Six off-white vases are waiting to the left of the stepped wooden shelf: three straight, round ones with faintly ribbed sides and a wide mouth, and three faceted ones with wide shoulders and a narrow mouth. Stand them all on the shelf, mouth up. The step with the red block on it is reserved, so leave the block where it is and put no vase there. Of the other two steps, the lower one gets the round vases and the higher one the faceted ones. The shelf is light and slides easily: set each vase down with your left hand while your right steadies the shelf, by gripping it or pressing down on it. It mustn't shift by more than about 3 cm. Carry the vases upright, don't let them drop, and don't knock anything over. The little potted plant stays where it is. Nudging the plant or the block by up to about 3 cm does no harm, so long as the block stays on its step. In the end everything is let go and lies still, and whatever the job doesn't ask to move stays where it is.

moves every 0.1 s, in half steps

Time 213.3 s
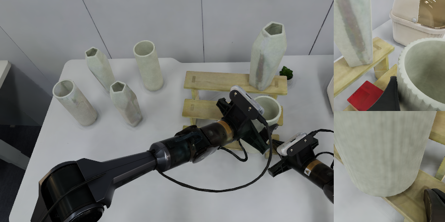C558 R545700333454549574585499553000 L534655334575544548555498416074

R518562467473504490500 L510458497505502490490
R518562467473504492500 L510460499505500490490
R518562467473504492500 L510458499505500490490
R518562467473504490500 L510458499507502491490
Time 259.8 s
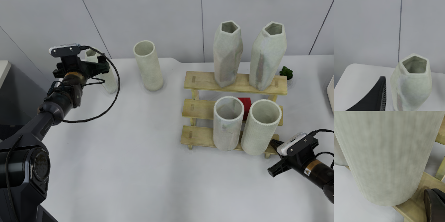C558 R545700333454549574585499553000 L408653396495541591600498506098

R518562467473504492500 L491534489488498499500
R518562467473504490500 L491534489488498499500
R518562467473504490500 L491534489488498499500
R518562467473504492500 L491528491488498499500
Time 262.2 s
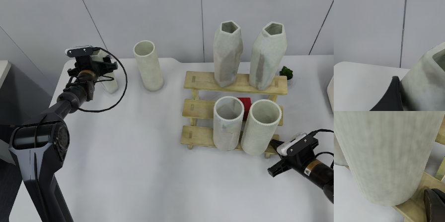C558 R545700333454549574585499553000 L407673413495543590600498507071

R518562467473504492500 L491518489492498501490
R518562467473504490500 L491506491492498501490
R518562467473504490500 L495476490494500500490
R518562467473504492500 L499446490498500502490
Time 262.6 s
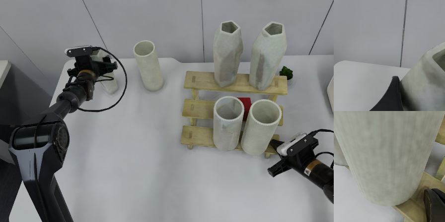C558 R545700333454549574585499553000 L407672412495544590600498507071

R518562467473504492500 L518422477500504500490
R518562467473504490500 L539404465500508502490
R518562467473504490500 L568408447498512500490
R518562467473504492500 L587424431494516500490
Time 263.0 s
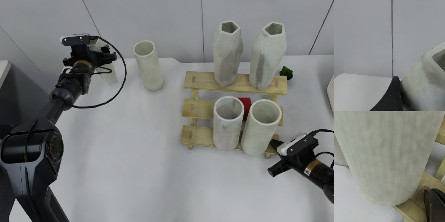C558 R545700333454549574585499553000 L414655408499540592600498502071

R518562467473504492500 L596440423492518501490
R518562467473504490500 L598446422492520501490
R518562467473504490500 L587456431492518501490
R518562467473504492500 L576464442492518501490
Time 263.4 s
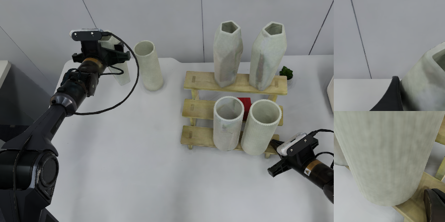C558 R545700333454549574585499553000 L431643398509540591600498491071

R518562467473504492500 L566470447492516501490
R518562467473504490500 L543488461492512501490
R518562467473504490500 L545488465492512501490
R518562467473504492500 L554486466492514501490
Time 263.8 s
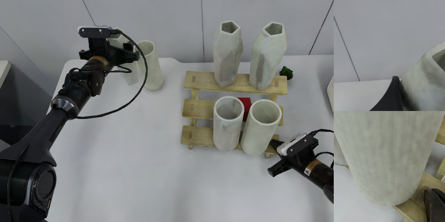C558 R545700333454549574585499553000 L440638393516541590599498484071

R518562467473504492500 L567480461492516501490
R518562467473504492500 L552482470492514501490
R518562467473504490500 L554474476494512500490
R518562467473504490500 L558470478496514502490
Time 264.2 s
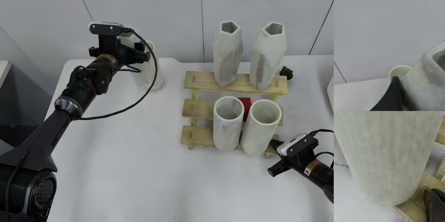C558 R545700333454549574585499553000 L450634390523542588597498475071

R518562467473504492500 L572466477496516500490
R518562467473504492500 L553474480496512502490
R518562467473504490500 L553476480496512500490
R518562467473504490500 L559476482496512500490
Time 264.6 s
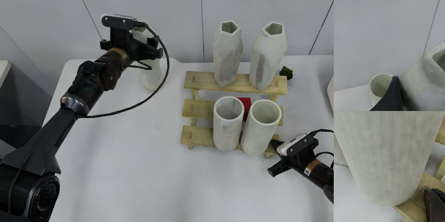C558 R545700333454549574585499553000 L461629388530542586595498468071

R518562467473504492500 L573474481496516502490
R518562467473504492500 L555484484494512502490
R518562467473504490500 L555494486492512503490
R518562467473504490500 L561500487492512505490
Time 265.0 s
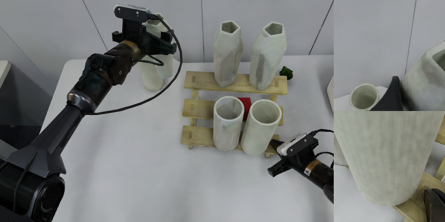C558 R545700333454549574585499553000 L472623386537541583592498460071

R518562467473504492500 L571500487492514505490
R518562467473504492500 L557502486494512504490
R518562467473504490500 L545508489494510502490
R518562467473504490500 L537512491494508502490
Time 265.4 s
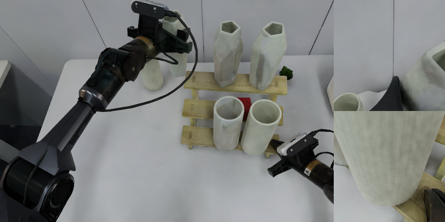C558 R545700333454549574585499553000 L482621384543541580589498454071

R518562467473504492500 L535516491494506504490
R518562467473504492500 L533516491494506504490
R518562467473504490500 L527514492494506504490
R518562467473504490500 L520514495494504502490
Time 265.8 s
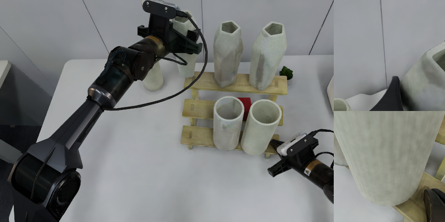C558 R545700333454549574585499553000 L489622384546541579587498450071

R518562467473504492500 L510514495494502502490
R518562467473504492500 L508516495496502504490
R518562467473504490500 L508520495496502504490
R518562467473504490500 L508524495
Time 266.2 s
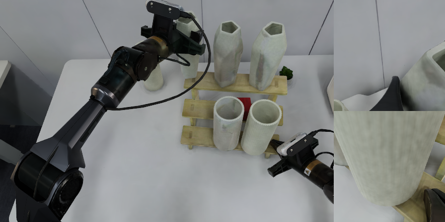C558 R545700333454549574585499553000 L491623383547542578586498449071

R518562467473504492500 L508524495
R518562467473504492500 L504520498
R518562467473504490500 L500520498
R518562467473504490500 L496518498
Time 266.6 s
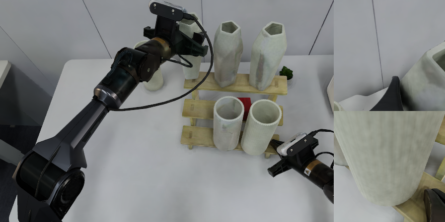C558 R545700333454549574585499553000 L492624383547542577586498448071

R518562467473504492500 L496516498
R518562467473504492500 L496516498
R518562467473504490500 L496516498
R518562467473504490500 L496516498
R518562467473504492500 L496516498
R518562467473504492500 L496516498
R518562467473504490500 L496516498
R518562467473504490500 L496514498
R518562467473504492500 L498510498
R518562467473504492500 L498506498
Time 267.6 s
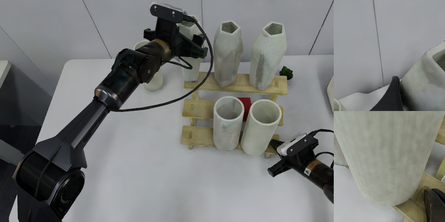C558 R545700333454549574585499553000 L491625383547543577586499449071

R518562467473504490500
R518562467473504490500
R518562467473504492500
R518562467473504492500
R518562467473504490500 L502506498498502498490
R518562467473504490500 L506512494
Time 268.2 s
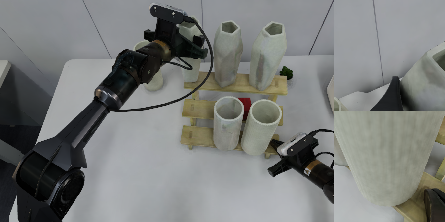C558 R545700333454549574585499553000 L491626382547544577586498449071

R518562467473504492500 L506520494
R518562467473504492500 L506522496
R520562466473504490500 L504520498
R518562467473504490500 L502516498
